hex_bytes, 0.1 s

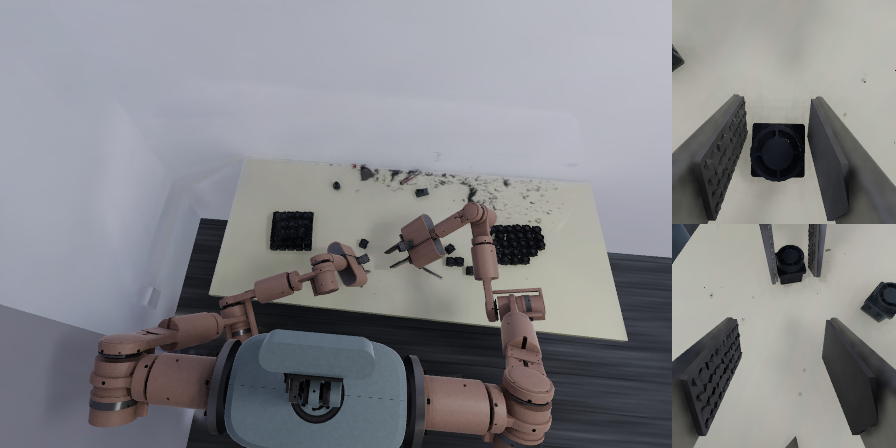R 210 1208 438, -62 77 -17, -27 0 96, 47. L 116 1259 422, 45 87 22, 43 0 -90, 34. Camera 1293, 1 90 43, 100 -1 0

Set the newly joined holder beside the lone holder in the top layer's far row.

8008008008008008006A4800800800800800800AD8
